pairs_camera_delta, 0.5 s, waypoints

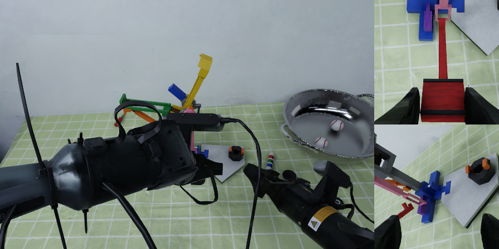R 153 104 476, -40 -32 86, 76 42 51, 60. L -3 92 468, 11 27 96, 99 2 -12, 33. Camera 547, -7 -71 -70

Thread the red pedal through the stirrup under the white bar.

R: position x=+0 y=+0 z=+0 rotation rx=+0.0 ry=+0.0 rz=-0.1 grip=+1 | L: position x=+2 y=-3 z=+3 rotation rx=+0.4 ry=+0.7 rz=+0.2 grip=-33
